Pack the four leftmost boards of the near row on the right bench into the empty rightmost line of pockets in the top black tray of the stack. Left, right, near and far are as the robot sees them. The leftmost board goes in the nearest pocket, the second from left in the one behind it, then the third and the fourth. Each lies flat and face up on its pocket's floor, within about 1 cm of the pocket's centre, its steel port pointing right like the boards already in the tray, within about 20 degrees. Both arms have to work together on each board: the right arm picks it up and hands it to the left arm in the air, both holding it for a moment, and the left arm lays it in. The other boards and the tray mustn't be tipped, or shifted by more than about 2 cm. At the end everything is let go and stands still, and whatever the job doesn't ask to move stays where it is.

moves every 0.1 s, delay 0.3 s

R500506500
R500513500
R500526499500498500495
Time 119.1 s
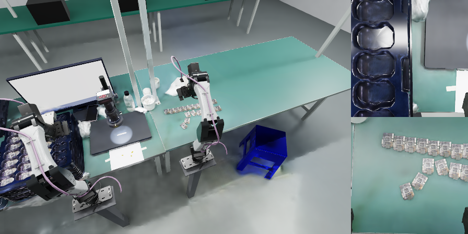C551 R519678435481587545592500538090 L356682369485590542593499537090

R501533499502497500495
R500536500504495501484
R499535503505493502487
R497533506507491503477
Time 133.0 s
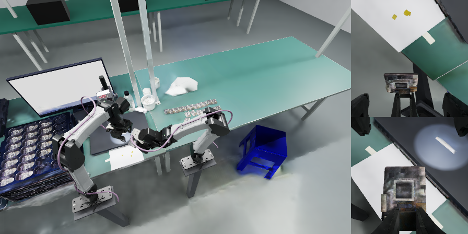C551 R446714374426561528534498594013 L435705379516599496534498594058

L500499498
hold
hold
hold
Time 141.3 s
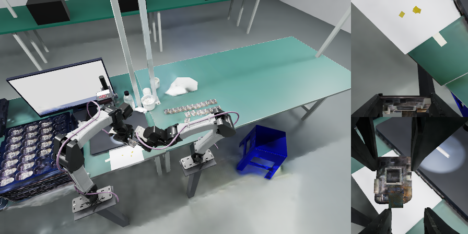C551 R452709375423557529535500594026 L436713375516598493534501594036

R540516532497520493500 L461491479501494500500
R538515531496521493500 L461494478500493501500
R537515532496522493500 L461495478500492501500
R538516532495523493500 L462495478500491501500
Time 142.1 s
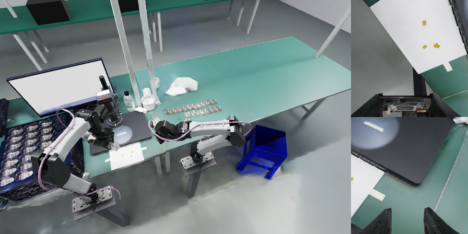C551 R475714395446566552569500573026 L412707366517598499514499599036

R535516531494524496500 L461497478498490503500
R534517530494523496500 L461498478498491503500
R532518529493522497500 L461499478498491503500
R531519528492522497500 L462499478498491502500
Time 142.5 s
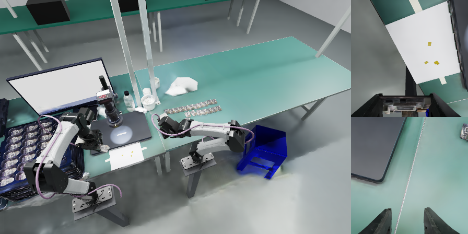C551 R485718404460569560583500555026 L401705362517598501501499600036

R529518527492521498500 L462499478498492502500
R526517527493520500500 L463499478498492502500
R523516528494519502500 L463499479499493503500
R522514529495518503500 L463498480500494504500
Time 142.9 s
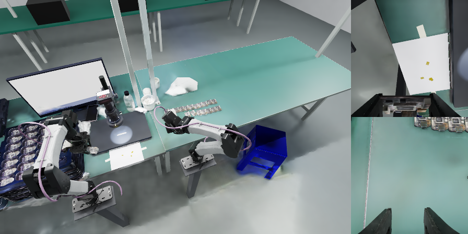C551 R497723415481574564595498531026 L387704358516599503486499599036

R521515530496517504500 L463497482501494504500
R520515531496516504500 L462497483501495504500
R519515532497515504500 L462497485500495504500
R518515533498513504500 L461498487499496503500
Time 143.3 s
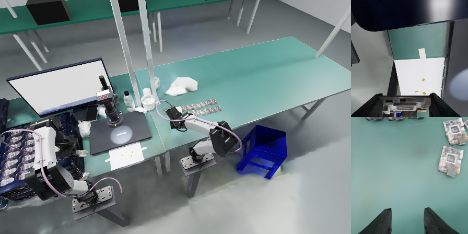C551 R507729424498580560600496509026 L375704353515599504473501596036

R515513532500509504500 L463501489498498502500
R510509530502505504500 L467502490498500501500
R506506528503502504500 L473502491498501501500
R500502521503500503500 L483501494
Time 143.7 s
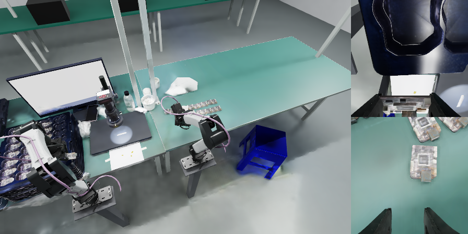C551 R517737431510584554599495489026 L362703348513599506463499593036

R500503517503498503500 L485501494499503502500
R500503514503497502500 L486501495500503502500
R502506513502498502500 L483501495
R502509509 L484501496
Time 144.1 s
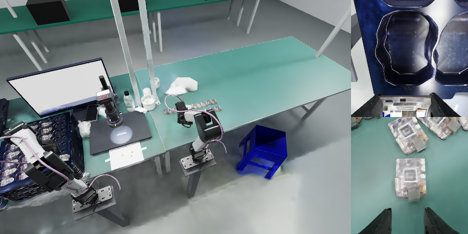C551 R521741437511584553599497484026 L355704346513599505461501592036

R501509506 L486501497
R501508505 L487501497499502502500
R500508505 L487502497
R501510504 L486502497
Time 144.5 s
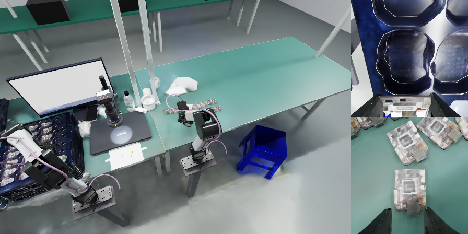C551 R523742440510583555599498484026 L351704345514599505461501592036

R500509503 L488502497
R499506502 L491501498500501503500
R498503502 L493501498500501503500
R498502502 L494500499500501503500
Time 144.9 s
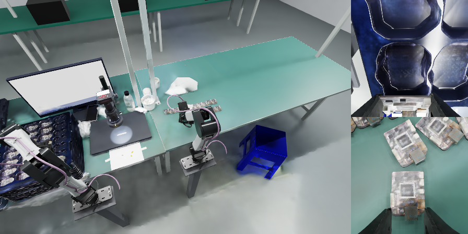C551 R524745441510583555599499484026 L349705345515599504462502592036

R498503501 L494500498500501503500
R499503501 L494500498500501503500
R499503500 L495500499
L497500499
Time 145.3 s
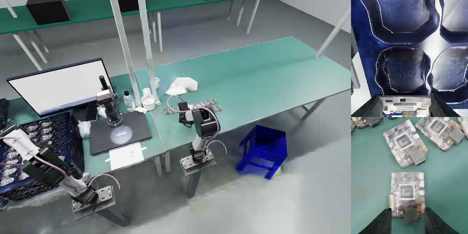C551 R523745441510582556599499485026 L348705345515599504462502593036

hold
hold
hold
hold
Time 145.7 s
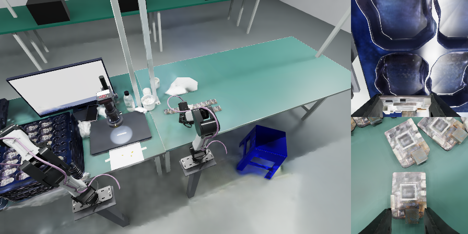C551 R523746441508583555599499486026 L346705344512599504463501593036

hold
R501504500 L501504499
R503508499 L502509498500499500500
R503511499 L502513498
R502510500 L503513498
R500505502 L501510499500498500500
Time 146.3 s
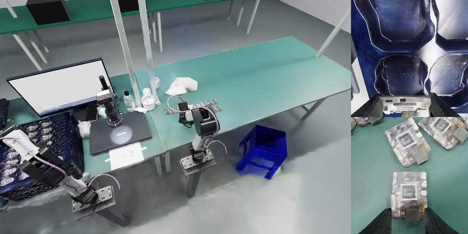C551 R523746441508583555599499486026 L346705344512599504463501593036

R500504503 L500508500
R500504503 L501508500
R500504502 L502507499
R499503502 L502505499
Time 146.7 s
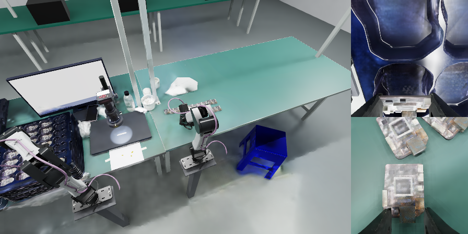C551 R524750440509584554599499486026 L347709344512599504463501593036

R499502503 L502504499
R499502502 L502503499
R500503501 L503503499
L502502499
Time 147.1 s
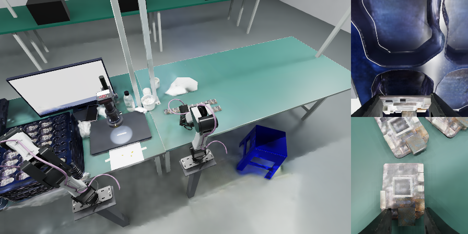C551 R524752440509583555599499486026 L346710344512599504463501593036

L503502499
L502501499
L502501499
hold
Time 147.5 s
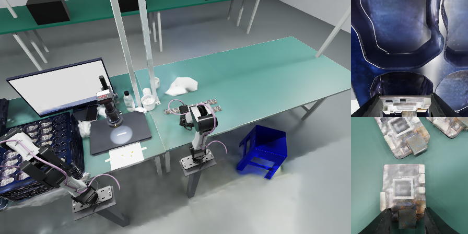C551 R524752441509583555599499486026 L346711344512599504463501593036

hold
hold
hold
R500501499500500500482 L500500500500500500514
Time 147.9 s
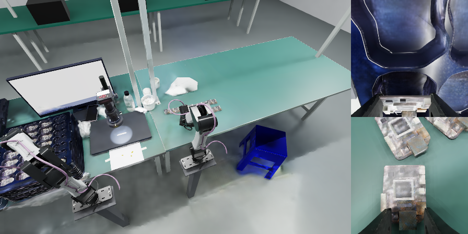C551 R524752441509583555599499486026 L347711344512599504462501592036

R500501499500500500482
R500501499500500499490
R501501498499500499495 L501500500500500500492
R501501498499500499495 L501500500500501500491
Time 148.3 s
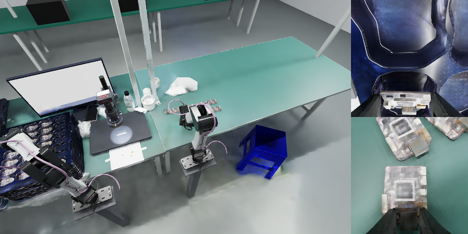C551 R524752441508583556599500486016 L347711344512599504461501592044

R501501498499500499495 L501500500500501500494
R501501498499500499504
R501501498
R501501498
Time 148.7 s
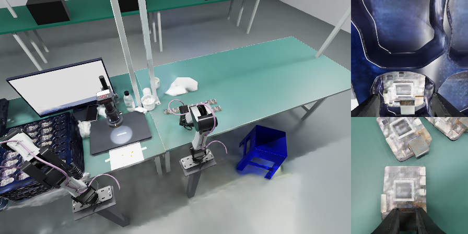C551 R524752441508583556599500486013 L347711344512599504461501592041

R500495498 L502495498
R499488497 L504490496
R494475492500498499500 L514482497
R489463489501496499500 L523476498500502499500
R481455487504492500500 L526476501502504501500
R477456485504490500500 L527481503502505502500
R477461479503488499500 L527486505503504502500
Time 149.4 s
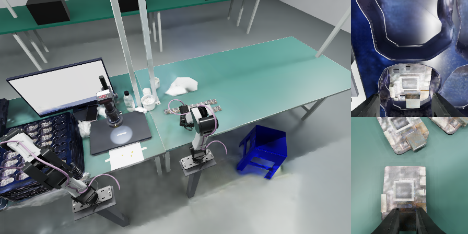C551 R524750439508583555599499487013 L349709343512599504462501592040

R485473483501491498500 L519492504
R484474482502490498500 L524495505502503500500
R481474481503488498500 L530497508502505499500
R474469477505484499500 L538497512503508499500
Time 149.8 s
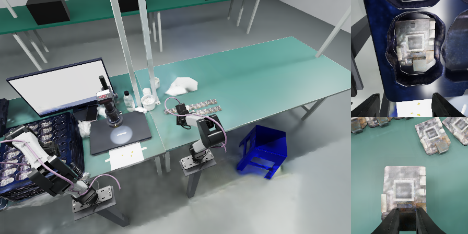C551 R516738434499580559600501500013 L357703344508599506468496595040

R473466477507483500500 L540496512503508499500
R473468477507482500500 L539498513502508497500
R473470476507482500500 L538499513501508496500
R472472475507481501500 L538500514500508495506
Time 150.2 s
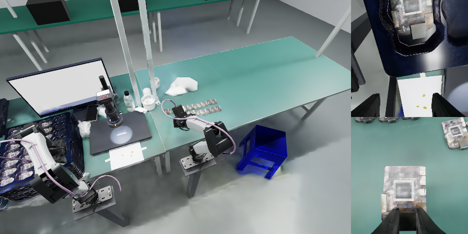C551 R509733427490579560599501515013 L366701346506599508477493597040

R471472475507481501500 L539501514499508495506
R471472475507481502500 L539501514498508495506
R470472475507481503500 L539501514496507494500
R470473475507481504500 L538502516495507495500
